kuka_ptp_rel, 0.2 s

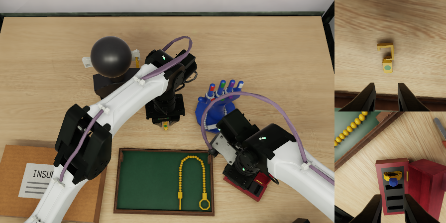R joints 33 78 49 -61 1 -18, 183 -194 81, 3 -2 -100, 77 -63 4, 24. L joints -40 143 128 -81 8 -46, 334 -7 46, -17 -3 -99, 10 -100 2, 25. Camera 6 -1 871, 40 -1 -92, -1 -100 1

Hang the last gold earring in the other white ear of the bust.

R: GRIP(23.8)
L: PTP_REL {A1 0.20, A2 0.33, A3 -1.26, A4 1.53, A5 0.20, A6 -1.90}
L: GRIP(26.1)
